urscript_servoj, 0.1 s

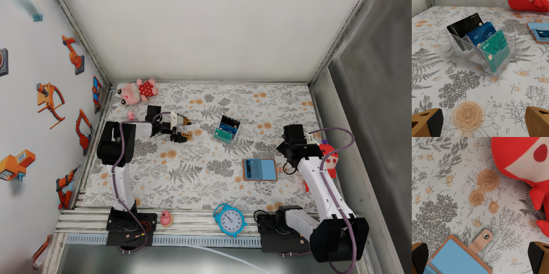R joints 3 64 49 -53 22 49, 245 -358 135, 35 -36 -86, -76 -65 -4, 84. L joints -9 123 68 2 69 51, 411 88 64, 9 -96 -27, -100 -10 2, 66. Camera -118 -12 946, 48 2 -87, 2 -100 -1
servoj([0.0596, 1.1202, 0.8524, -0.9320, 0.3901, 0.8517]) # right
rq_move(24) # right
servoj([-0.1550, 2.1526, 1.1878, 0.0402, 1.2103, 0.8847]) # left
rq_move(75) # left

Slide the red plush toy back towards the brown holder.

servoj([-0.0759, 1.0687, 0.7907, -0.9679, 0.3189, 0.7405]) # right
rq_move(27) # right
rq_move(74) # left
